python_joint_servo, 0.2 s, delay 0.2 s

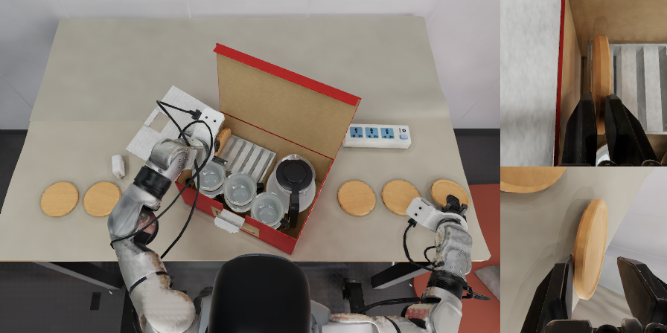R joints -16 -60 4 39 -28 -6 20, 325 -445 37, 76 -33 -56, 52 -21 83, 33. L joints -77 49 -50 26 -85 64 15, 418 122 108, 58 -19 -79, -38 -92 -6, 7. Camera -6 5 876, 43 4 -90, 6 -100 -1
right.servo_j([-0.279, -1.051, 0.070, 0.676, -0.487, -0.104, 0.348])
right.gripper.move(0.033)
left.servo_j([-1.345, 0.847, -0.868, 0.445, -1.479, 1.124, 0.258])
left.gripper.move(0.007)

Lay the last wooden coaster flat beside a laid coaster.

right.servo_j([-0.162, -1.174, 0.012, 0.434, -0.315, -0.010, 0.675])
right.gripper.move(0.038)
left.servo_j([-1.457, 0.900, -0.821, 0.416, -1.550, 1.238, 0.274])
left.gripper.move(0.000)
